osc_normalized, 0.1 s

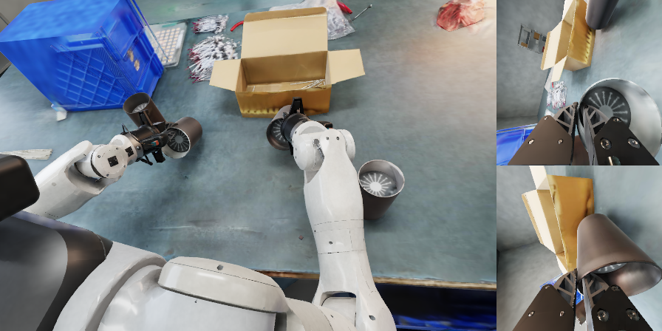R 518 -165 160, 75 45 -48, -54 0 -84, 5. L 457 156 164, 83 -21 -52, -56 -19 -81, 5. Camera 26 -281 730, 48 26 -84, 22 -96 -18

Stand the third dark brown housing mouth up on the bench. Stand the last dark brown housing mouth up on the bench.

[0.058, -0.102, 0.023, 0.057, 0.166, -0.119, 1.00, -0.026, 0.081, 0.018, -0.052, 0.175, -0.005, 1.00]
